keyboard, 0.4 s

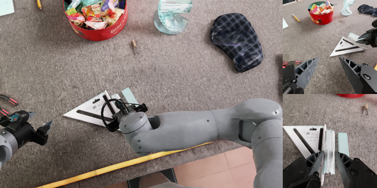R -66 907 156, -23 88 41, 86 0 50, 30. L -307 795 110, 24 82 53, 91 0 -41, 59. Camera 945, 0 97 23, 100 0 0

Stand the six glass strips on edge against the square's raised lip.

R> a1 f1 x4
